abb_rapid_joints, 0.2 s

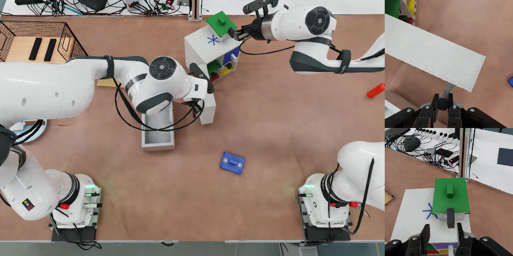R joints -52 67 100 -124 -99 128 55, 573 -157 333, 58 41 -70, 55 -84 -3, 44. L joints -48 4 -11 -132 5 153 -7, 319 21 207, 16 -24 -96, -82 -57 0, 18. Camera -90 27 1044, 34 0 -94, 0 -100 0
T_ROB_R: MoveAbsJ [-51.9,66.8,100.1,-124.1,-99.2,128.5,54.7], vmax, fine, tool0;
T_ROB_R: g_MoveTo 43.7;
T_ROB_L: MoveAbsJ [-48.4,4.4,-10.7,-132.0,4.6,153.0,-6.9], vmax, fine, tool0;
T_ROB_L: g_MoveTo 17.6;

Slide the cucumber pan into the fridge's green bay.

T_ROB_R: MoveAbsJ [-50.5,66.2,99.7,-121.6,-97.2,127.0,51.9], vmax, fine, tool0;
T_ROB_R: g_MoveTo 43.6;
T_ROB_L: MoveAbsJ [-48.3,4.2,-10.6,-132.1,4.8,153.1,-7.0], vmax, fine, tool0;
T_ROB_L: g_MoveTo 0.0;
